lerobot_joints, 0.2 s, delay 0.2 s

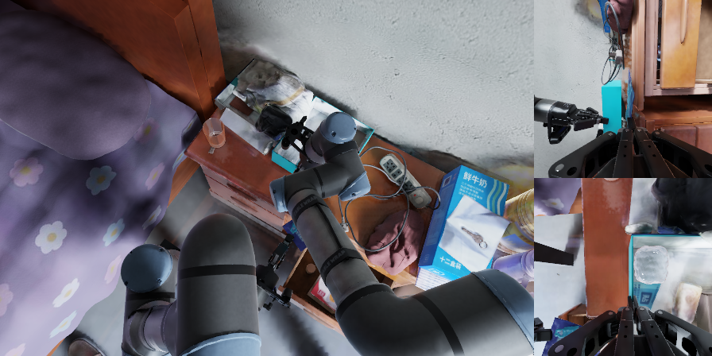R joints -39 -116 -98 -48 99 -36, 472 143 82, -4 21 -98, 100 -3 -4, 4. L joints -143 -120 -149 -98 217 -96, 285 62 20, 100 1 -8, -8 0 -100, 1. Camera 65 1 1072, 31 20 -93, 54 -84 0
{"right_j1.pos": -38.5, "right_j2.pos": -115.5, "right_j3.pos": -98.3, "right_j4.pos": -48.3, "right_j5.pos": 99.3, "right_j6.pos": -36.3, "right_grip.pos": 4, "left_j1.pos": -142.8, "left_j2.pos": -119.8, "left_j3.pos": -149.4, "left_j4.pos": -98.1, "left_j5.pos": 216.8, "left_j6.pos": -96.1, "left_grip.pos": 1}

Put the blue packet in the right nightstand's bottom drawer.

{"right_j1.pos": -38.5, "right_j2.pos": -115.5, "right_j3.pos": -98.3, "right_j4.pos": -48.3, "right_j5.pos": 99.2, "right_j6.pos": -36.3, "right_grip.pos": 0, "left_j1.pos": -156.6, "left_j2.pos": -118.8, "left_j3.pos": -154.2, "left_j4.pos": -95.4, "left_j5.pos": 206.8, "left_j6.pos": -97.8, "left_grip.pos": 0}
